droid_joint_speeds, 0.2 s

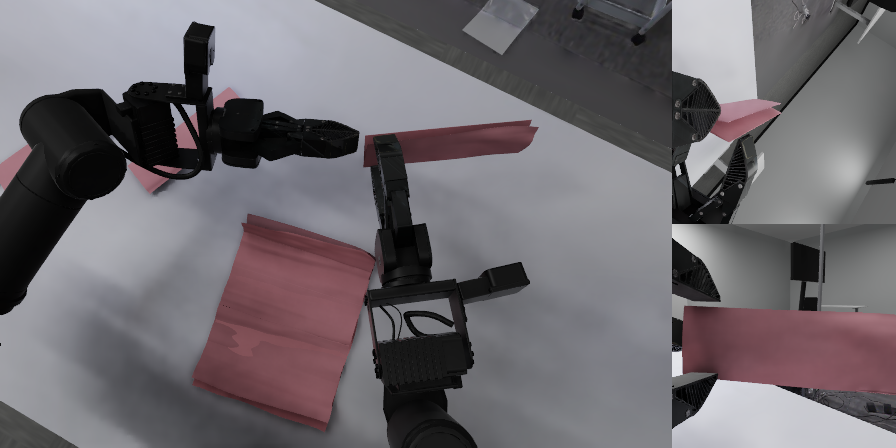R joints -13 -47 56 -127 -123 -29 -11, 463 -18 179, 80 56 -21, -18 -12 -98, 66. L joints -4 20 -6 -107 43 44 -42, 461 29 181, 41 -91 -7, -72 -37 59, 0. Camera 270 -54 748, 15 8 -98, 47 -88 0

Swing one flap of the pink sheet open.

[0.00, -0.01, -0.01, 0.00, 0.00, -0.01, -0.01, 0.44, -0.02, -0.01, -0.01, 0.03, -0.01, 0.00, 0.00, 1.00]
